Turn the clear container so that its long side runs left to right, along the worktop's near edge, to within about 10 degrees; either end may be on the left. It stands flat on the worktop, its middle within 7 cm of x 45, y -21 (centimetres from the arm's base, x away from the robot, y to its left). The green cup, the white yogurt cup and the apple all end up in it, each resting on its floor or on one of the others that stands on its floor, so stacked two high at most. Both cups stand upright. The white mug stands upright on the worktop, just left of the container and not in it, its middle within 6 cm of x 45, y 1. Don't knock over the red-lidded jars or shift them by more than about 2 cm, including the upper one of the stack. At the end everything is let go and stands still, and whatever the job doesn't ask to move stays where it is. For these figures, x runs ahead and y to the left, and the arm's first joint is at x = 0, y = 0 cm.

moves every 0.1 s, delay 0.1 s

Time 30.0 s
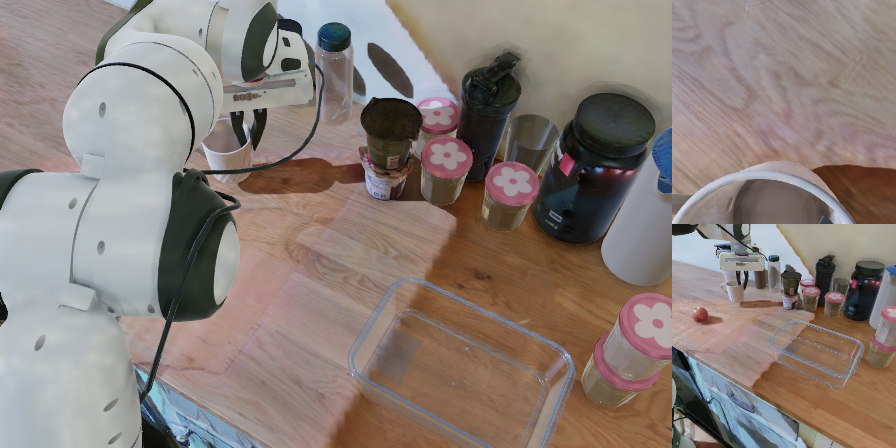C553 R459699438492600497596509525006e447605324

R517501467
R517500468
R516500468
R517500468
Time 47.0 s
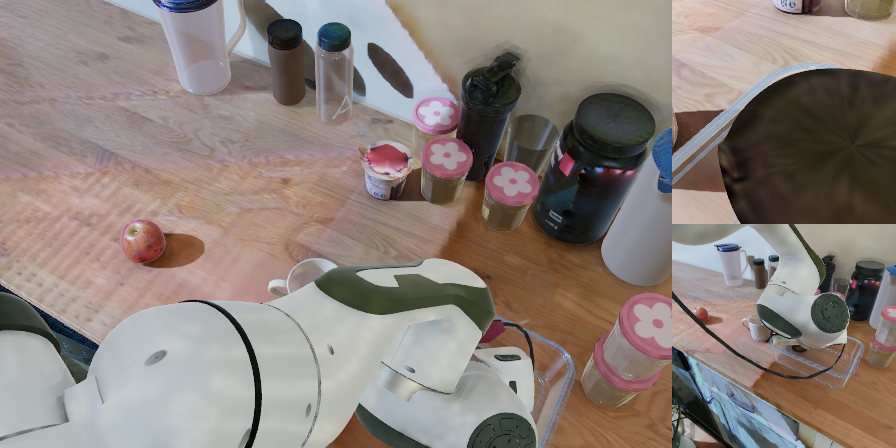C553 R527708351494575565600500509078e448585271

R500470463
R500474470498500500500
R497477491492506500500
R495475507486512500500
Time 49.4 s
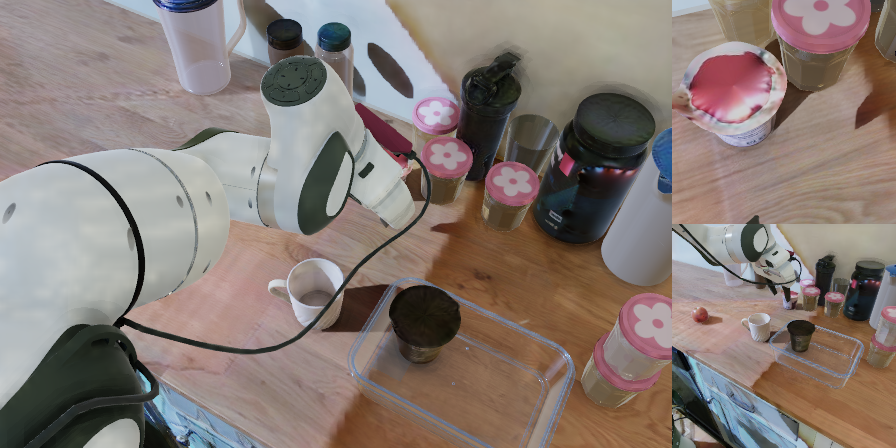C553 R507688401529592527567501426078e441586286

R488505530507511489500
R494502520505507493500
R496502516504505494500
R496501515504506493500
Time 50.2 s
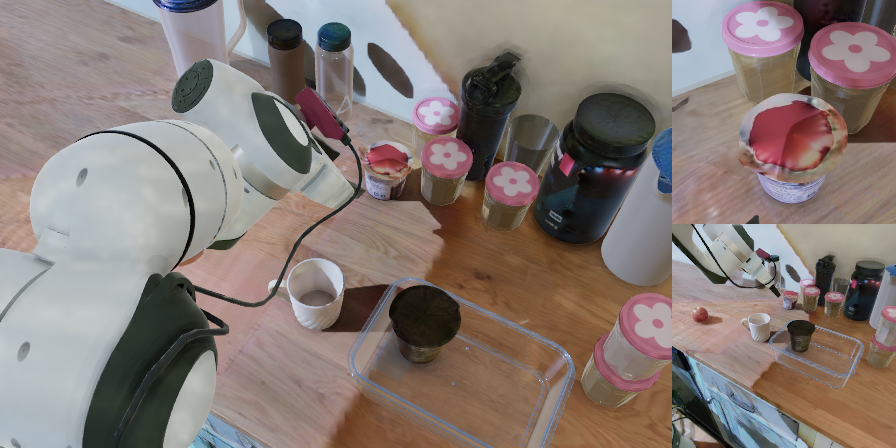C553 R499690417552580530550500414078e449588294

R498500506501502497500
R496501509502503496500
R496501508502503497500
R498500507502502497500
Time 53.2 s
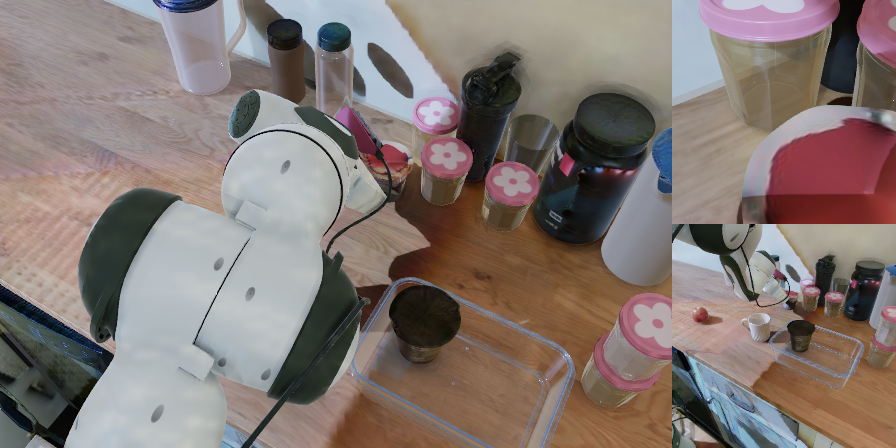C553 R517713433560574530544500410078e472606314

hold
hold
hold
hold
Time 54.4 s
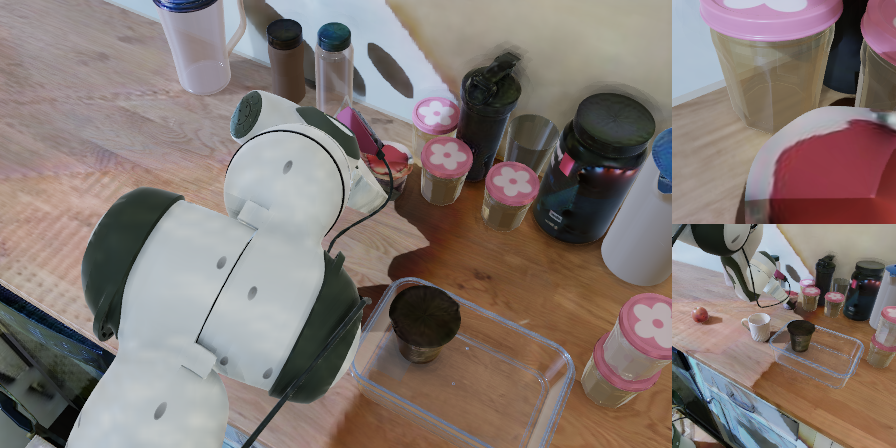C553 R517714434560574530545500410072e473607314

R500500500500500500495
R500500500500500500495
R499485499500500500506
R499470498
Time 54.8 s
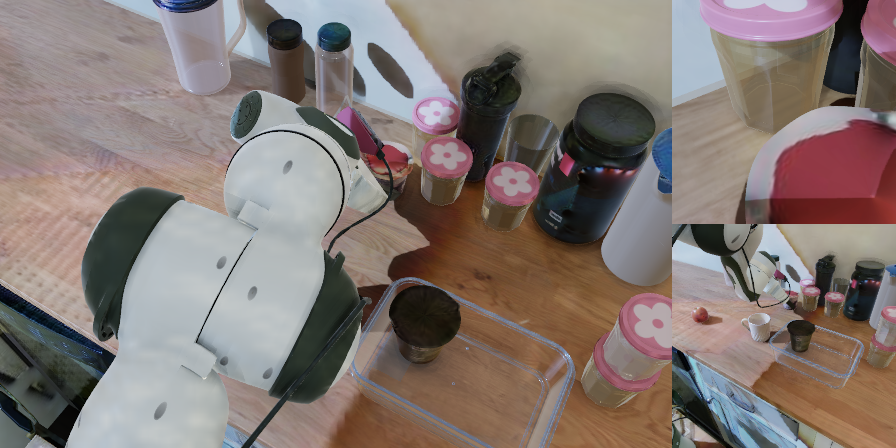C553 R517713434560574530545500410071e472606313

R495461492
R490466485
R490482486
R494490491
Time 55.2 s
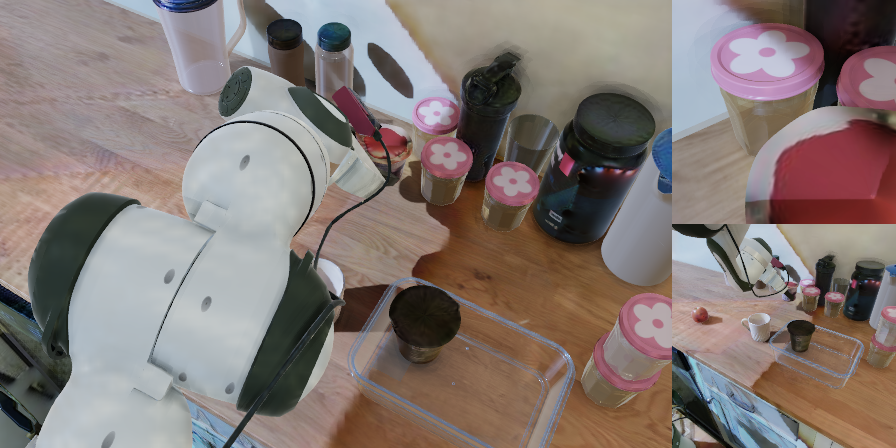C553 R515700431560574530544500410071e467600308

R498498497
R499499498
R500498499
R499498499
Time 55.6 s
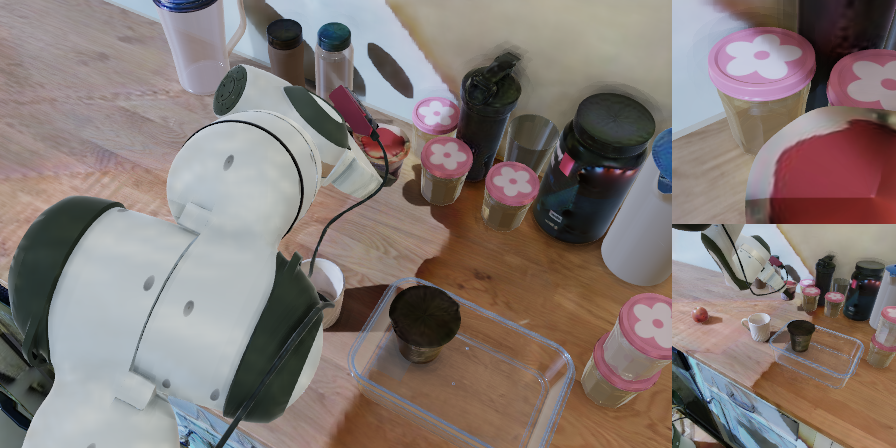C553 R514699429560574530544500410071e465598307

hold
hold
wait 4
R506495487499497503500
R511491474497493505500
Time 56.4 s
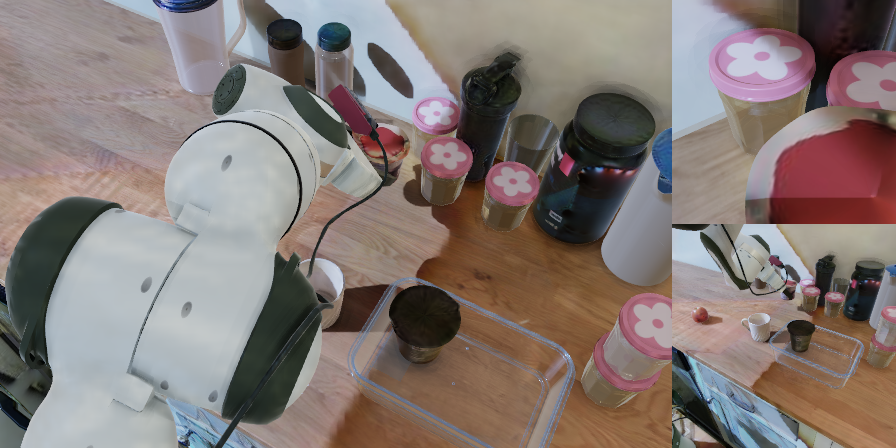C553 R514699429559575530545500411071e464597305

R515488465497492506500
R511490467497493506500
R507492470497492506500
R510489469497492506500
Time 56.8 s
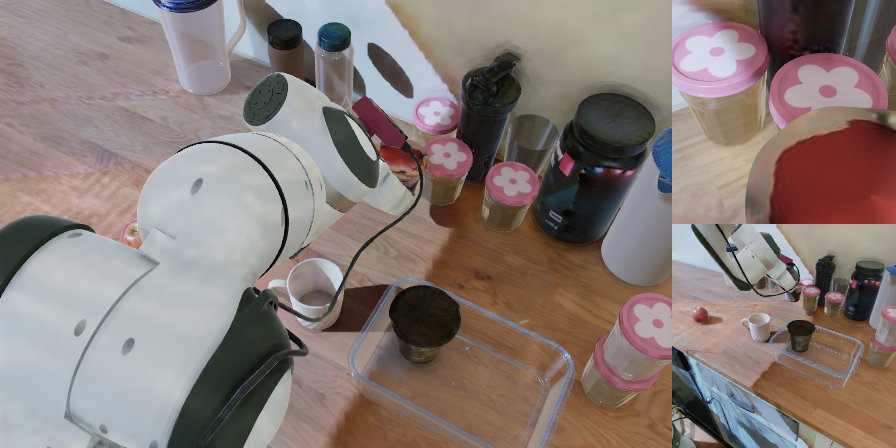C553 R520694416550580532555500416071e460592296

R512490467497492505500
R510491469497492505500
R510492469498493504500
R511492468498493503500
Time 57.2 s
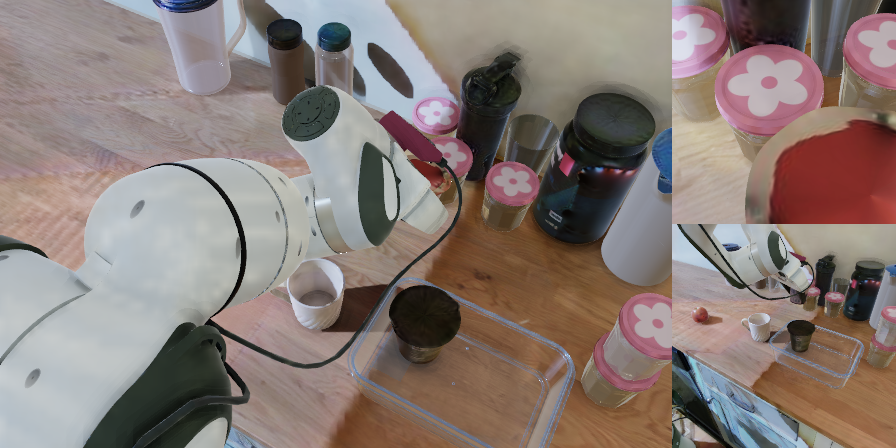C553 R525690402541585533564500423071e451588290

R510492469499492502500
R511493469500492502500
R511494469500492501500
R512494469500492501500
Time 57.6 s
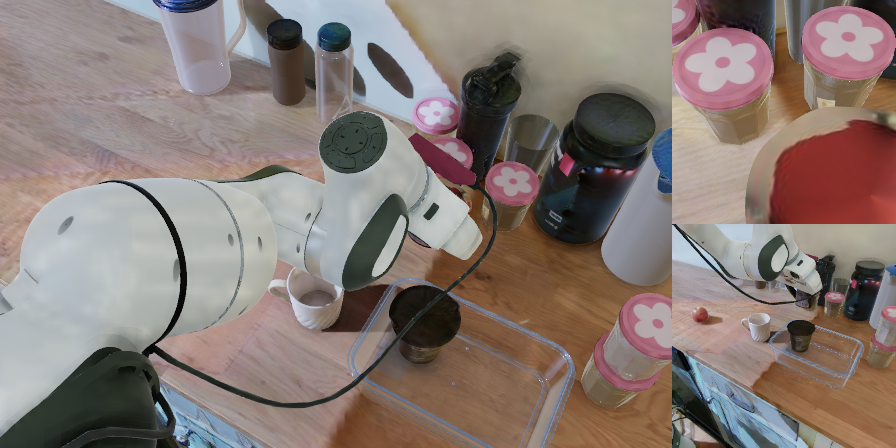C553 R531688389535587535572499430071e443586285

R512494469501492500500
R512496468502492500500
R511497469502493499500
R512498470503492498500
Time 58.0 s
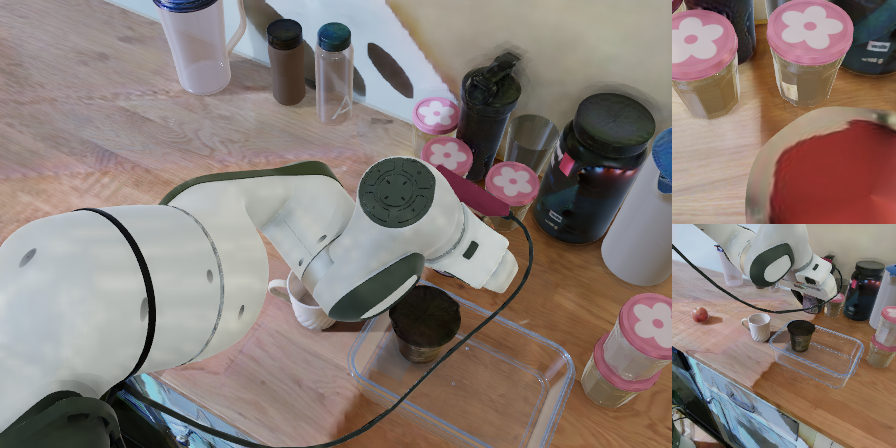C553 R536686375531586540579500439071e439585280

R512498469504492498500
R512499468505492498500
R512499469505492497500
R512499470505492497500
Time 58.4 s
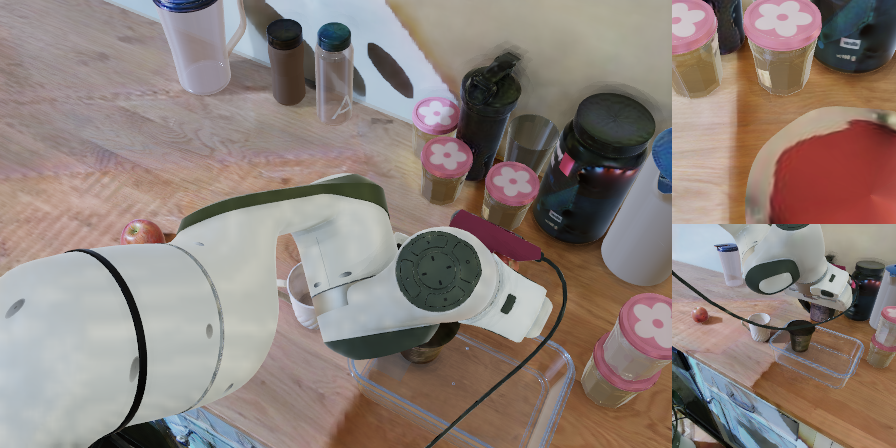C553 R542685362529583547585499448071e438584274

R512500469505493498500
R512502470505493498500
R512504471506492498500
R511515475505493498500
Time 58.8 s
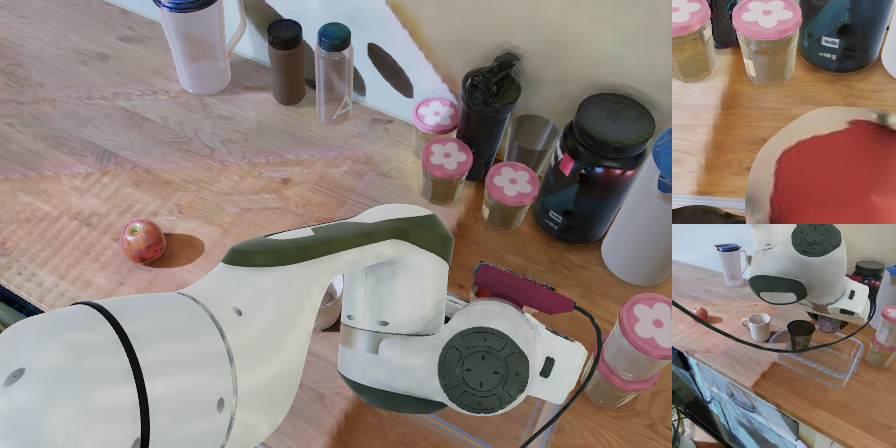C553 R548686349527579556590499457071e439584269

R510522478504494499500
R506532490502497499500
R504533499
R502531503
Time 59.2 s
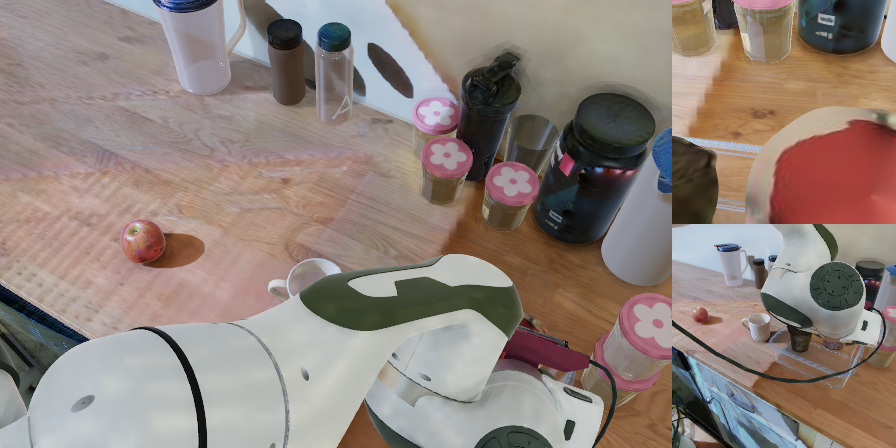C553 R550696341524576561593500463071e445585269

R503521502
R503515500
R502513501
R502516501
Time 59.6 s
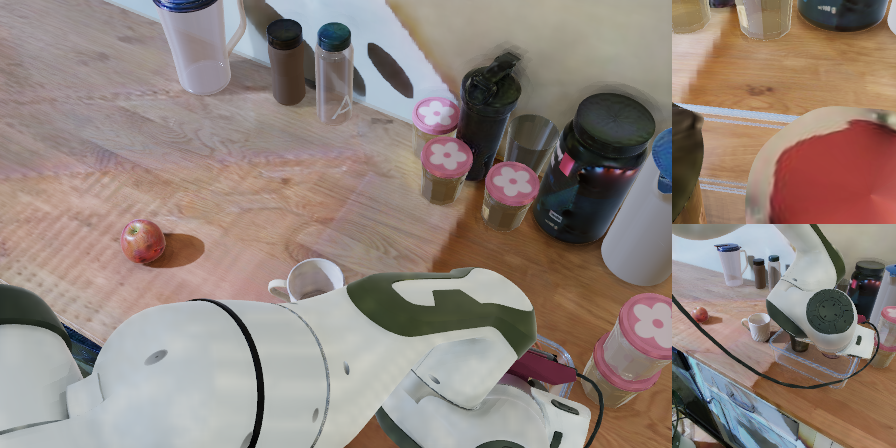C553 R550705341524575561593500463071e450585275

R503513501
R503509501
R501507501
R501507501
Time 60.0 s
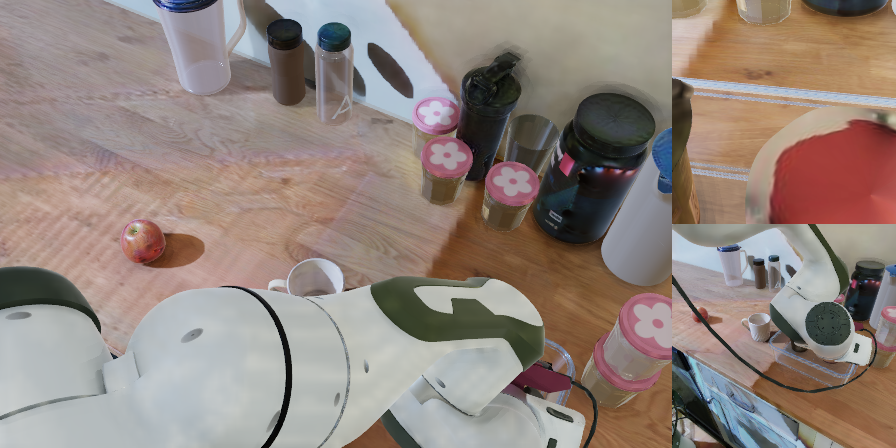C553 R550710341524575561593500463071e453586278

R502508501
R502508501
R502506501
R502503501
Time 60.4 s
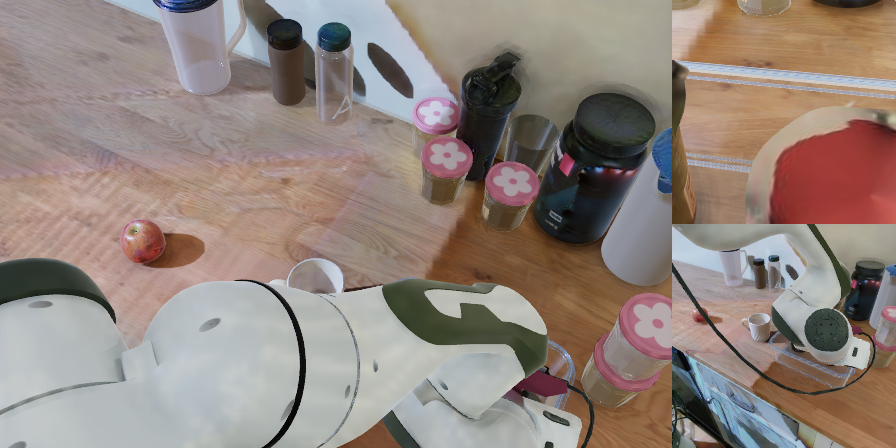C553 R550712341524575561593500463071e455587280

R501501501
hold
hold
hold
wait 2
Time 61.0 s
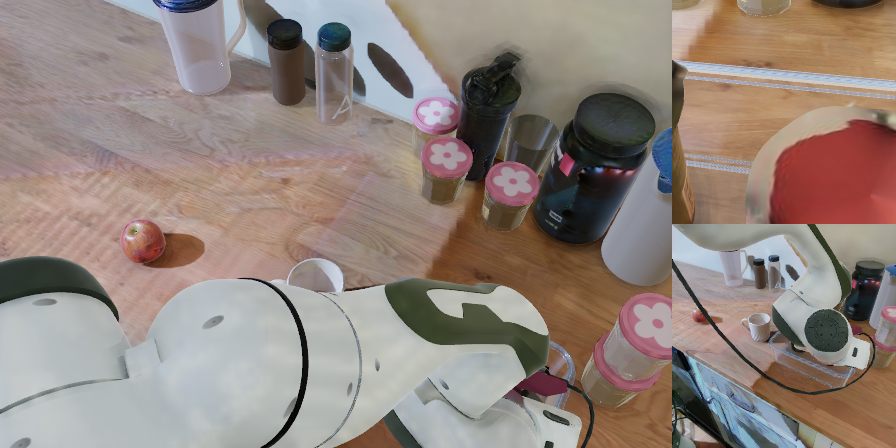C553 R551713341524575561593500463072e455587280

hold
hold
R500501500500500500514
R500501500500500500508
R500500500500500500506
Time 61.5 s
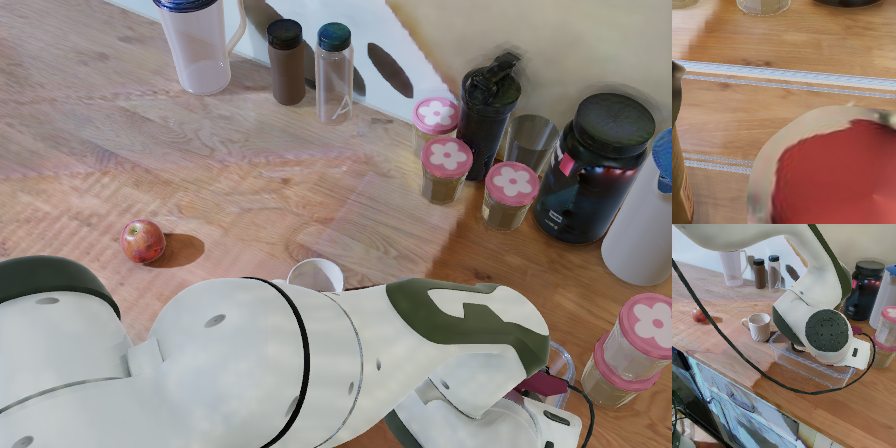C553 R551713341524575561593500463076e456587280

hold
hold
hold
R495490489
R491482478
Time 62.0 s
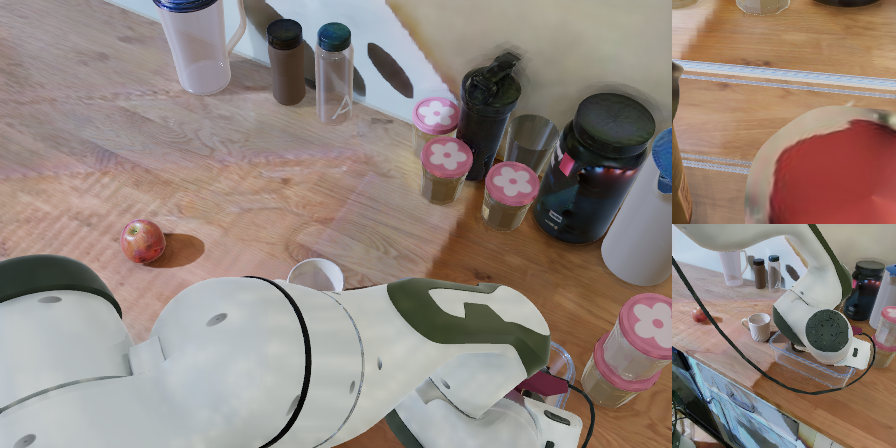C553 R551713341524575561593500463078e454587279

R484470466
R479467463499499501500
R475472472498497501500
R474477482497495502500
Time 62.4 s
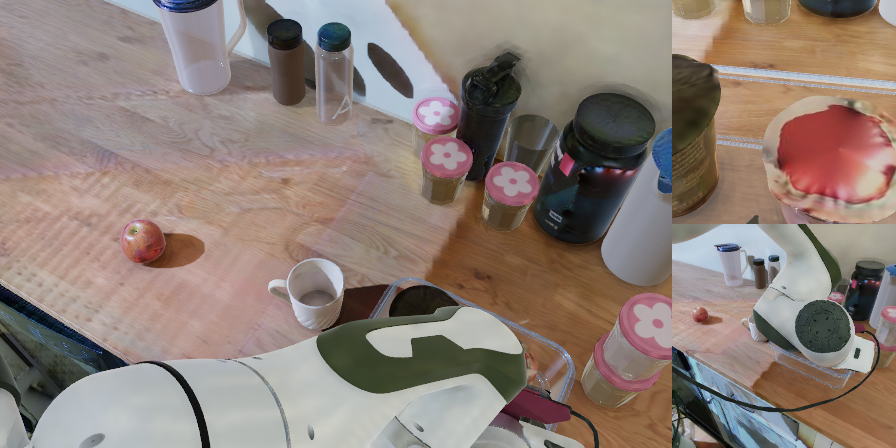C553 R545701328524576561593500464078e442585265

R471484494496494502500
R469484499495494502500
R466487505495493501500
R466491509494492501500
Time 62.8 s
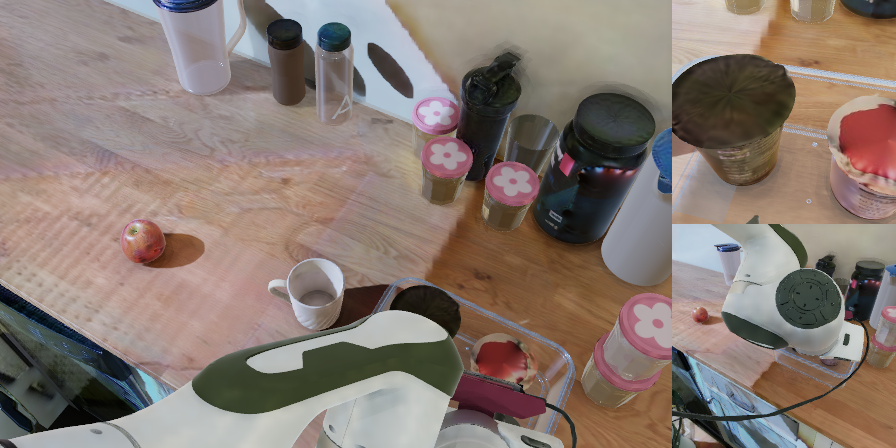C553 R533694326517579559596500473078e426587256

R468493511494493502500
R470494514494493502500
R470495515494492501500
R471496517495492500500
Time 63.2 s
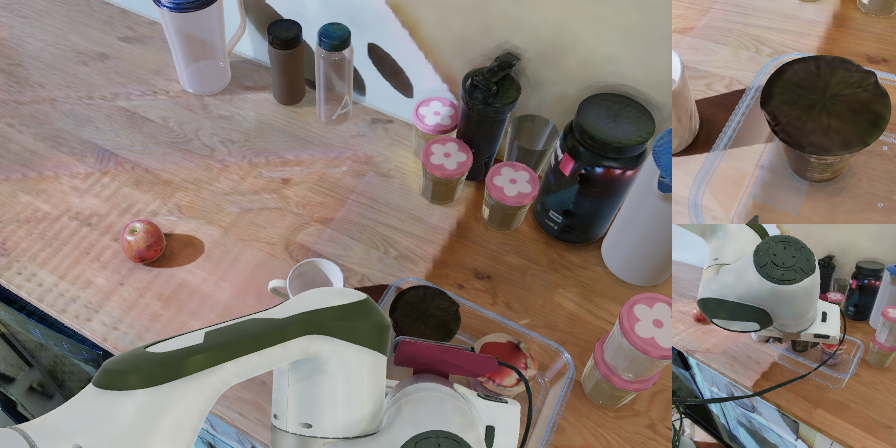C553 R519691332508584554599500485078e415589253

R471497518495493500500
R470497519495493501500
R471498519494492501500
R472498519494492500500e490503502
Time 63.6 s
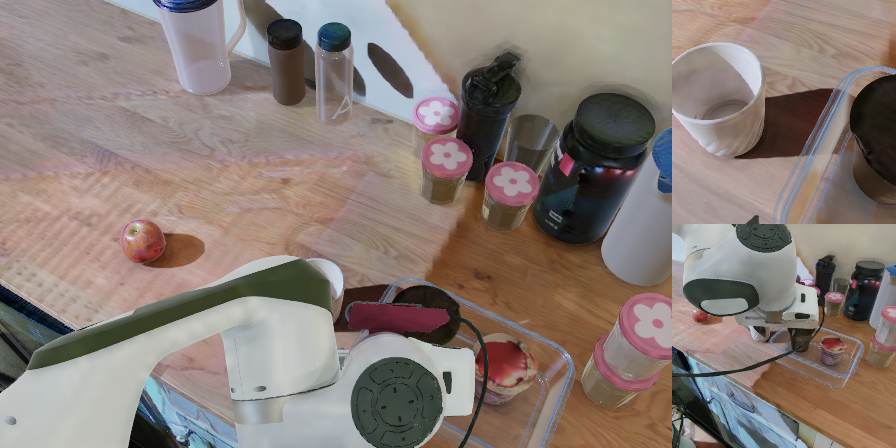C553 R506690339501587549600500497078e410591251

R472497519494493499500e490503503
R471497519494493499500
R471497520495492500500
R472497520495492500500
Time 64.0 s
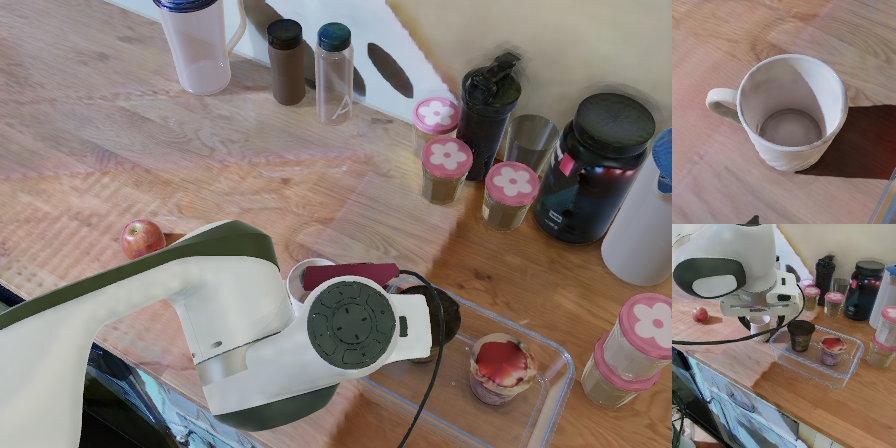C553 R494689347497591541600500509078e407593251

R473497520494493499500
R472498520494493499500
R472498520494492499500
R473498520494492499500
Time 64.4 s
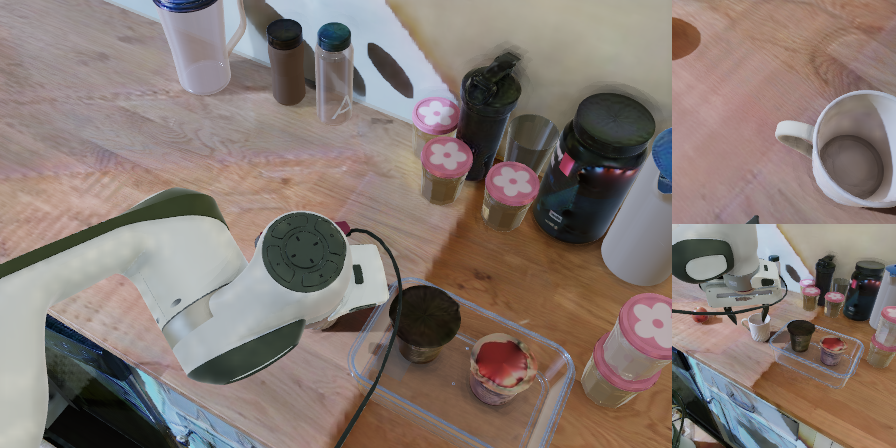C553 R481688355493594534598500521078e407593250

R473498520494493499500
R472498521495492499500
R473498520495492498500
R472498521494493498500
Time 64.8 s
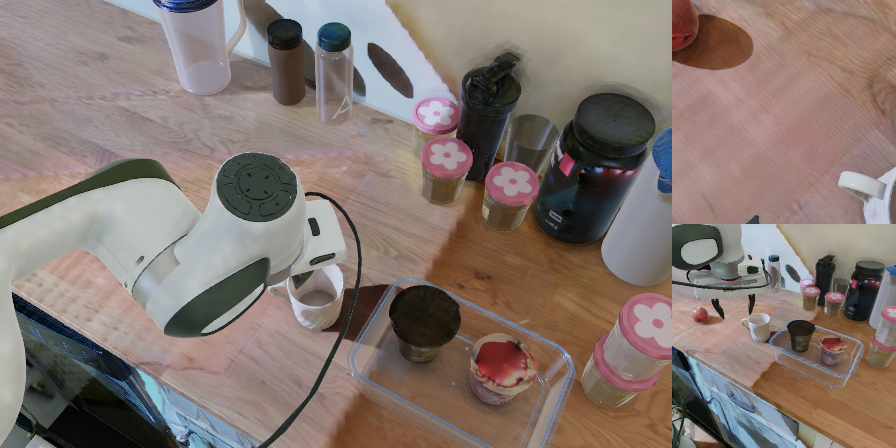C553 R469687363491596526595500533078e409592252

R472498521494493498500
R472498521495492498500
R473498521495492498500
R472498521495492498500
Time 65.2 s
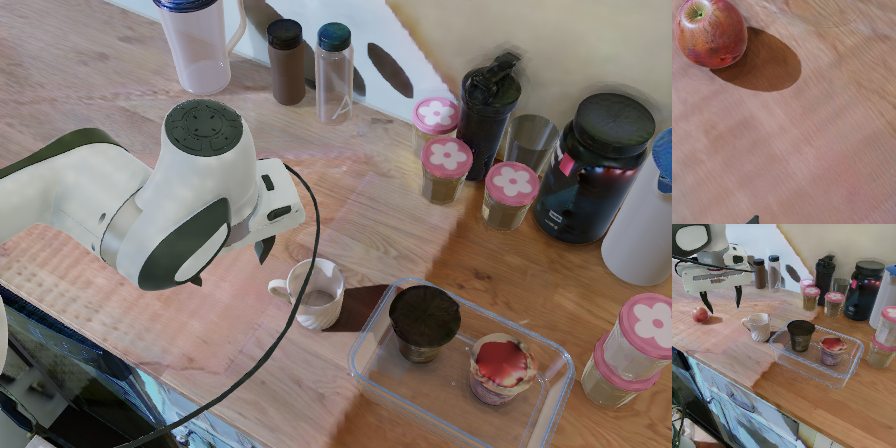C553 R457686371492598518590500544078e411590256

R472498521495492498500
R472498521495493497500
R472498521495493497500
R472498521495492497500e516494520
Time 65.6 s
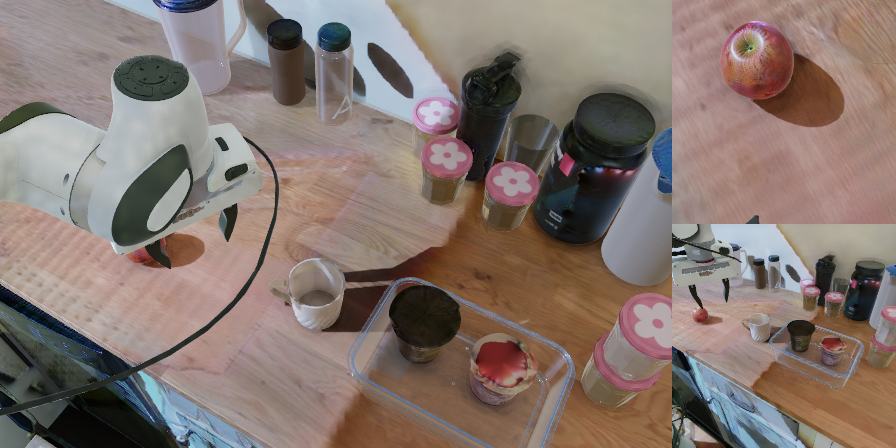C553 R444685379494599510584499554078e414588262

R476498519495493498500e517494520
R479498517496494498500
R483498513497495498500
R491499507498498498500
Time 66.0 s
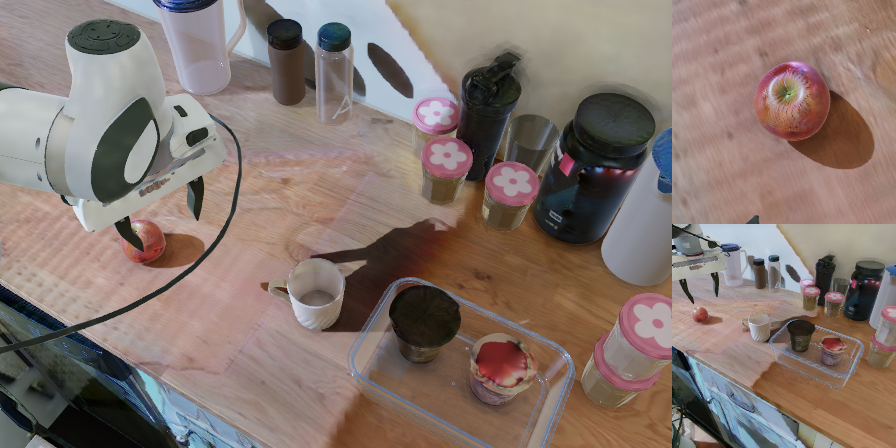C553 R434684386497600504578500562078e419586269

R494500506498499499500
R493500507499498499500
R490500508499497499500
R493500506
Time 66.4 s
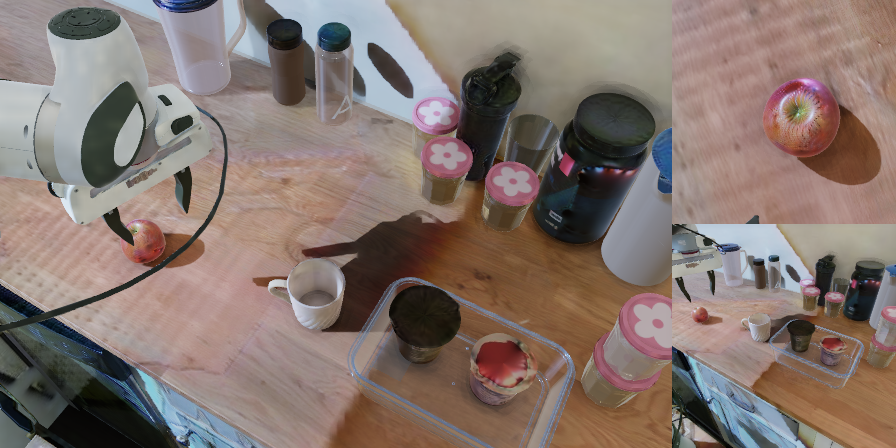C553 R430683389498600502576500565078e420586272

R495500505498499499500
R495500505498498499500
R494500506
R494500505499499500500
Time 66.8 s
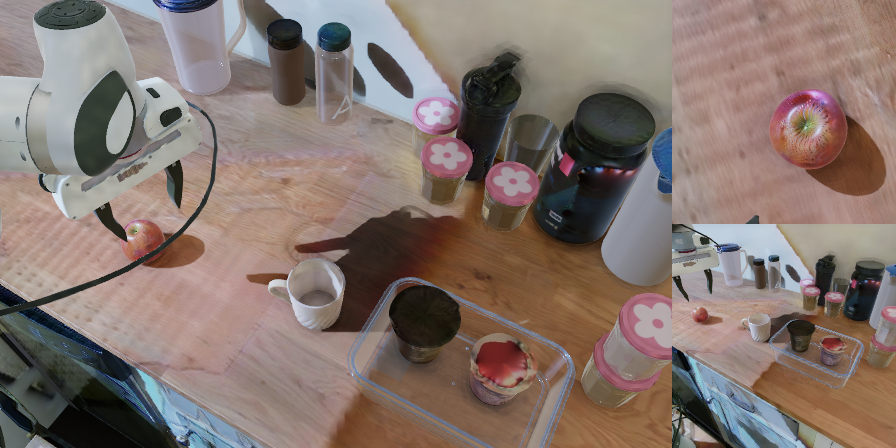C553 R428683390500600501574500567078e422586274

R497500503
R499500503
hold
hold
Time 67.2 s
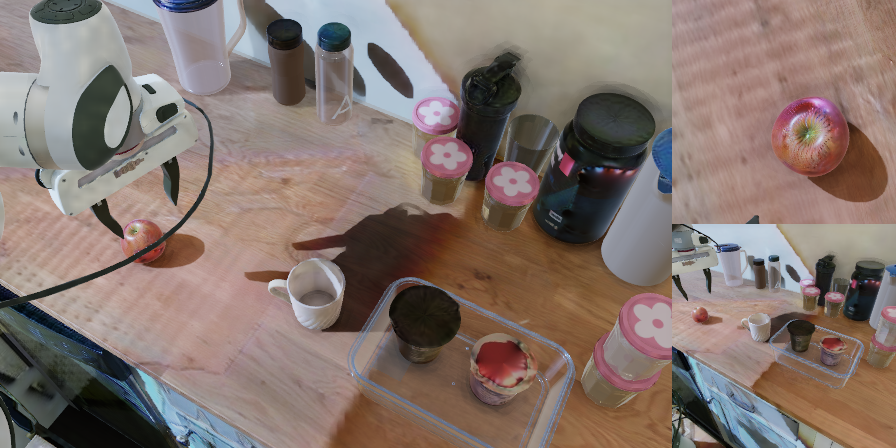C553 R427683391500600500574500567078e422586275

hold
hold
hold
hold
hold
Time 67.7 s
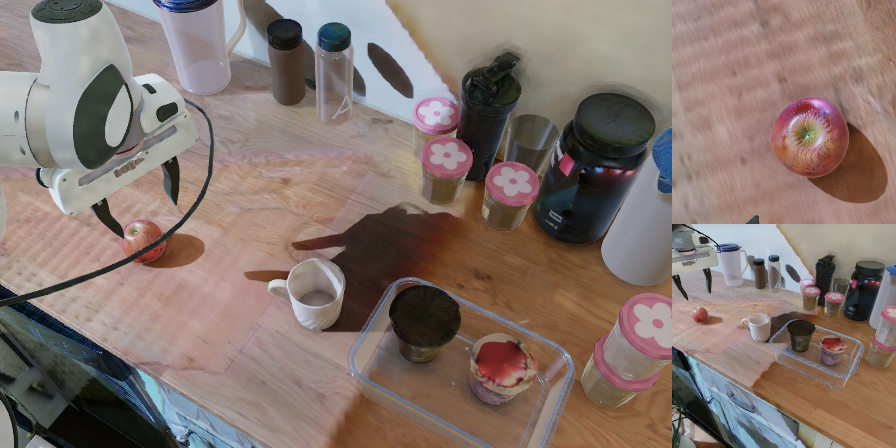C553 R427683391500600500574500567078e423586276

hold
R492510507
R483521514
R480529518
R484528516
R489529512
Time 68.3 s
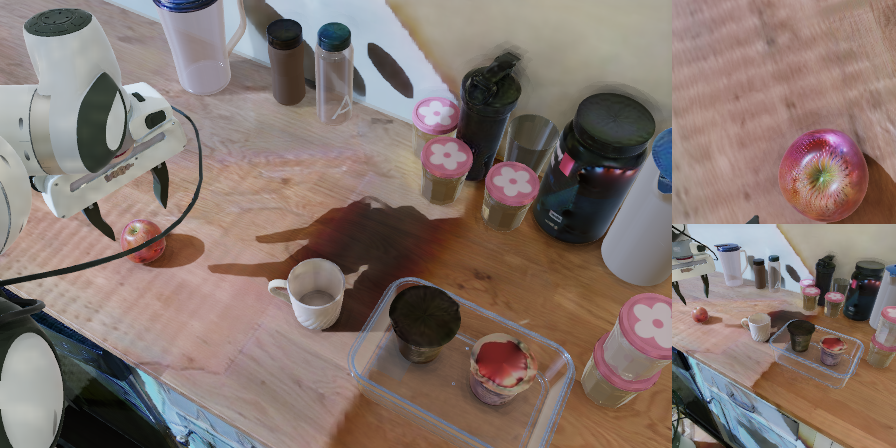C553 R420692396499600499574501567078e428586284

R491531509
R497521504
R500516502
R500515500
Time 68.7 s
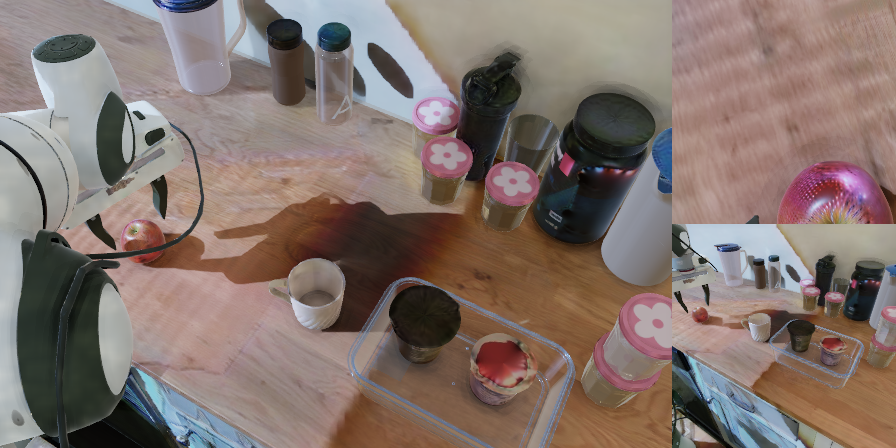C553 R417702399499600499574501567078e435587292

R499520500
R501518500
R501508501
R500506500
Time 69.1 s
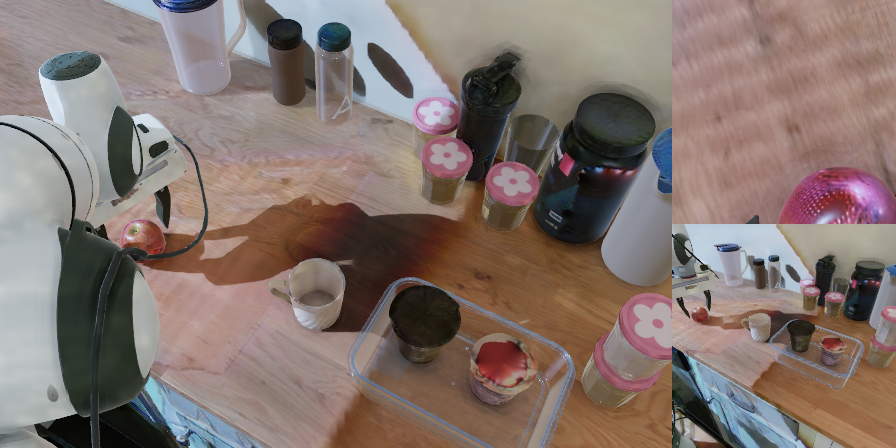C553 R417708399499600499574501567078e438588296

R499507500
R499510500
R500509500
R501508500
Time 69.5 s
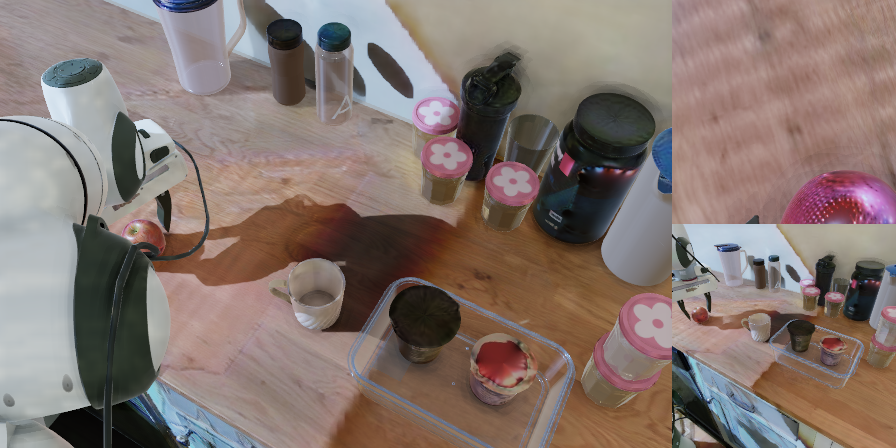C553 R417711399499600499574501567078e440589297

R500508500
R500506500
R500503500
hold
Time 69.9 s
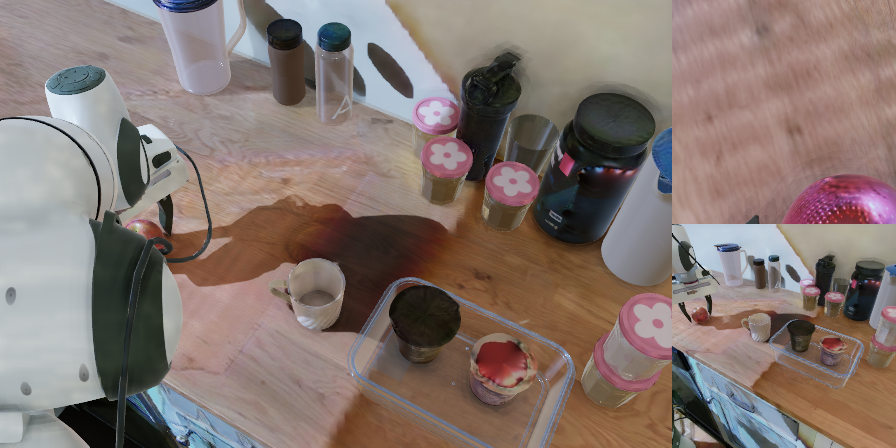C553 R417713399499600499574501567078e441589299

hold
hold
hold
hold
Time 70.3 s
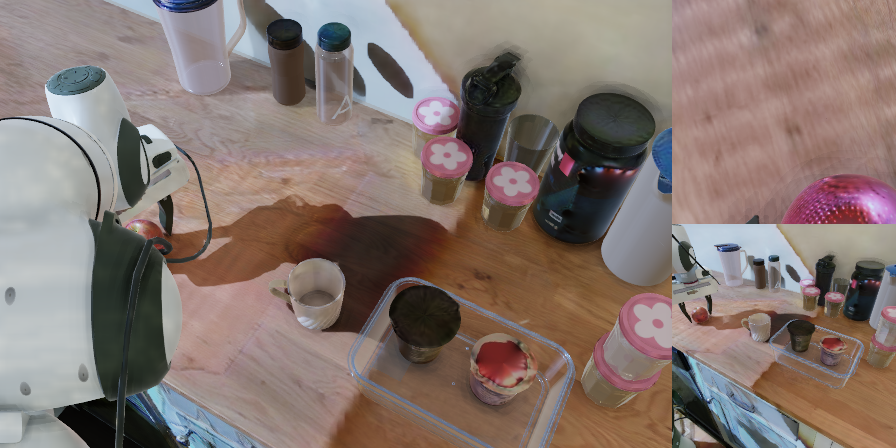C553 R417713399500600500574500567078e441589299

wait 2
R500500500500500500495
R500500500500499500495
R500500500500500500490
R500500500500500500490
R499500500500500500490
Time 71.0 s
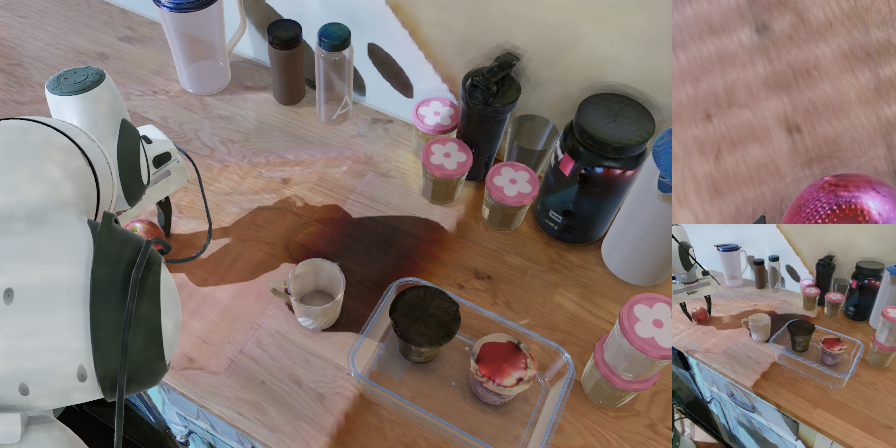C553 R417714399500600500574500567070e441589299

R500500500500500500490
R500500500500500500490
R500500500500500500495
R500500500500500500495
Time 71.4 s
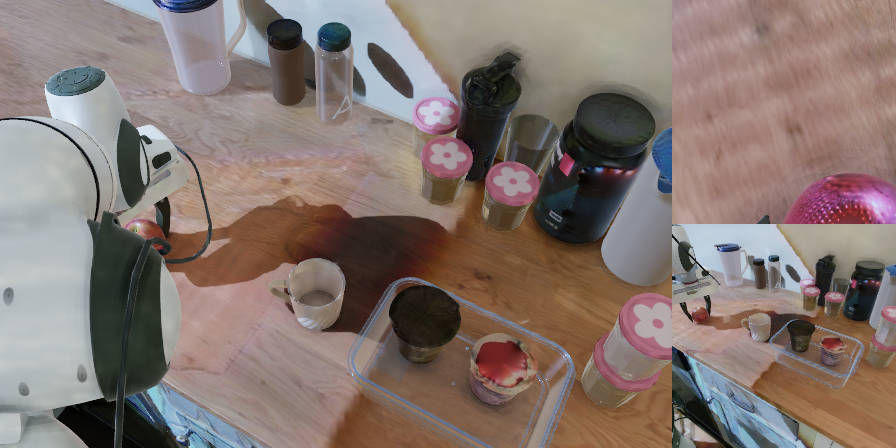C553 R417714399500600500574500567068e441589298

R501485499500500500495
R502470499500500500505
R507461495
R511466491
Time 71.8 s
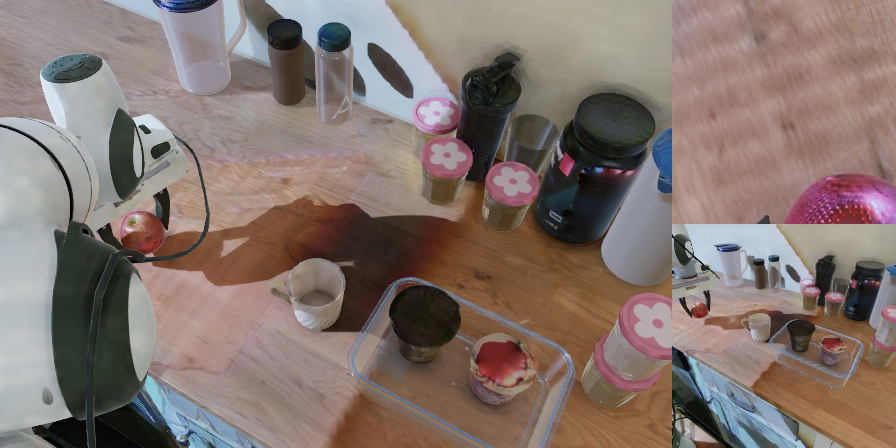C553 R418706399500600500574500567068e437588294

R512482492
R508491495
R501499498
R501499499
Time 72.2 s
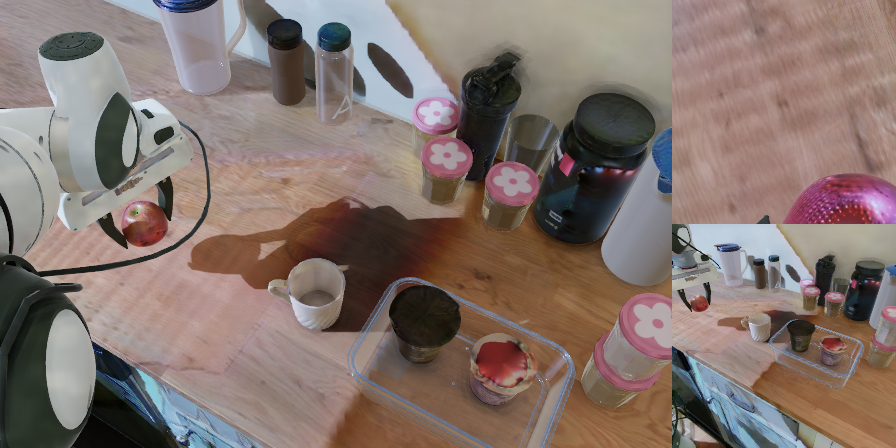C553 R422699396500600500574500567068e431586287

hold
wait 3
R512496492500504500500
R525493485500508500500
R533491480500510499500
